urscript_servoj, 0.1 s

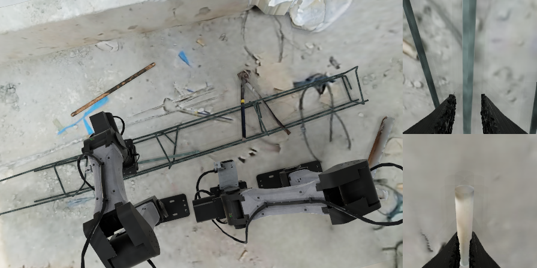R joints 91 80 39 -50 4 93, 11 -14 17, 8 -1 -100, -5 -100 0, 9. L joints 11 83 41 -58 -3 -76, 161 250 18, -18 2 -98, 98 -6 -18, 27. Camera 115 39 1004, 8 -2 -100, -24 -97 0
servoj([1.5840, 1.3930, 0.6851, -0.8647, 0.0713, 1.6223]) # right
rq_move(230) # right
servoj([0.1955, 1.4420, 0.7137, -1.0146, -0.0505, -1.3295]) # left
rq_move(182) # left

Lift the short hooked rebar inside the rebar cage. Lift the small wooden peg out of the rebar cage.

servoj([1.5975, 1.3883, 0.6805, -0.8657, 0.0451, 1.6236]) # right
rq_move(255) # right
servoj([0.2033, 1.4341, 0.7025, -1.0120, -0.0520, -1.3298]) # left
rq_move(180) # left
